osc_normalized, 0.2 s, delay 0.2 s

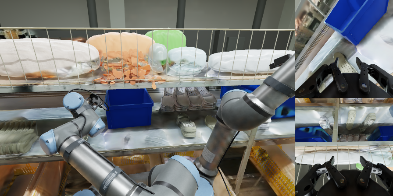R 153 -625 465, 86 1 -51, 0 100 2, 87. L 380 256 154, 76 -1 -64, -48 -67 -56, 63. Camera -456 39 586, 92 -12 -36, -13 -99 0

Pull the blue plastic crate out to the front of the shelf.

[0.000, 0.000, 0.000, 0.000, 0.000, 0.000, -0.99, 0.101, -0.343, 0.063, 0.250, -0.128, -0.140, -0.31]
